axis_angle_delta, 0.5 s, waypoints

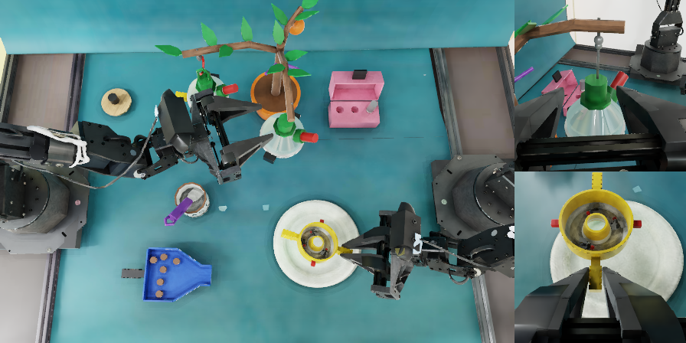R -102 -163 75, 10 82 -56, 94 -26 -22, 12. L 101 2 227, 33 -94 -3, -94 -33 2, 50. Camera -138 11 796, 26 0 -97, -1 -100 0

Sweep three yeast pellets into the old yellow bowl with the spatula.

right position: -2.5 1.0 0.5; rotation: 0.18 0.83 -0.52 49.8; gripper: 0.0
left position: -0.8 0.2 -1.4; rotation: 0.93 0.07 -0.37 2.6; gripper: 5.0
